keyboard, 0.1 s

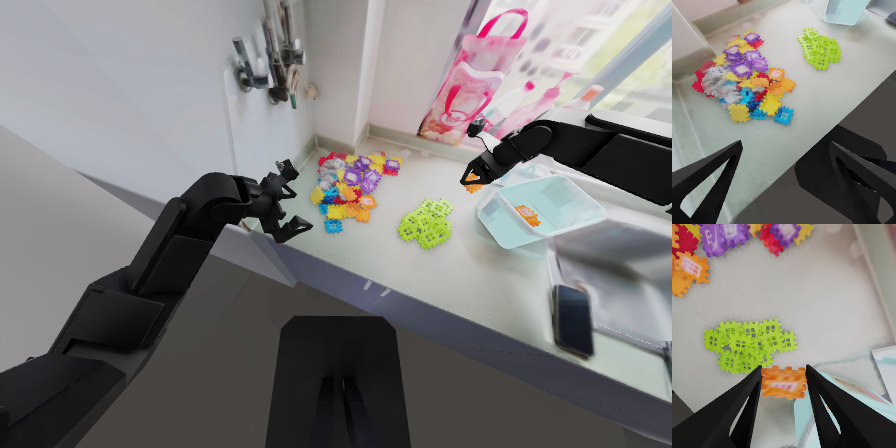R 370 374 370, -14 96 24, 80 -4 60, 49. L -83 369 253, 63 70 33, 46 1 -89, 99. Base. Camera 531, 1 86 51, 100 -1 0

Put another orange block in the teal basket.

R> d24 r2 s1 i1 e2 x6
